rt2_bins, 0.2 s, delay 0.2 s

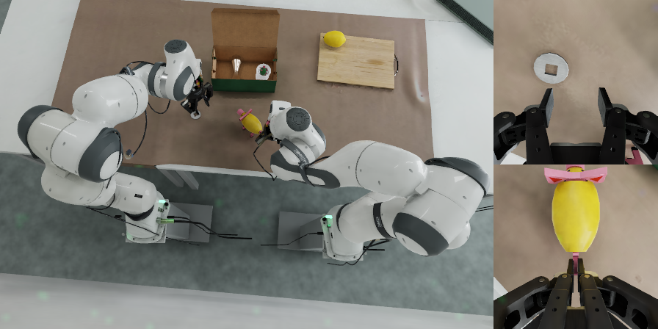R 283 -49 77, 21 24 -95, 74 -67 -1, 7. L 387 207 43, -13 -12 -98, 73 -68 -1, 52. Camera -141 -8 1182, 26 1 -97, 8 -100 1

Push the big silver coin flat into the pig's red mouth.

0 128 128 128 128 128 128 255 128 132 127 131 126 128 80
